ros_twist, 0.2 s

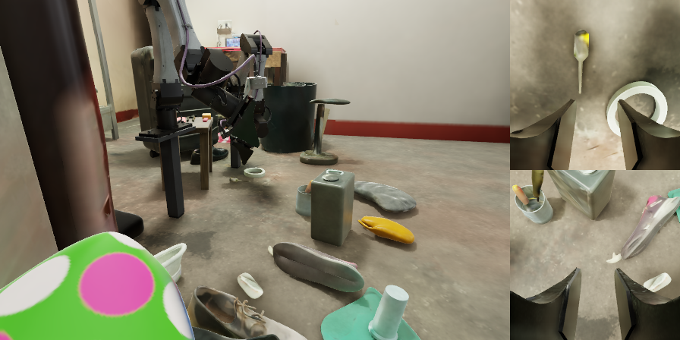R 321 -349 320, 78 32 -54, 38 -92 -1, 35. L 107 108 104, -42 -17 -89, -46 89 5, 42. Camera 545 -1024 490, -30 89 -34, 95 32 0

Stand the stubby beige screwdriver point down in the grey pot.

right_twist: {linear: {x: 0.000, y: 0.000, z: 0.000}, angular: {x: 0.00, y: 0.00, z: 0.00}}
right_gripper: {position: 0.035}
left_twist: {linear: {x: -0.008, y: -0.004, z: -0.014}, angular: {x: -0.02, y: -0.02, z: -0.04}}
left_gripper: {position: 0.042}
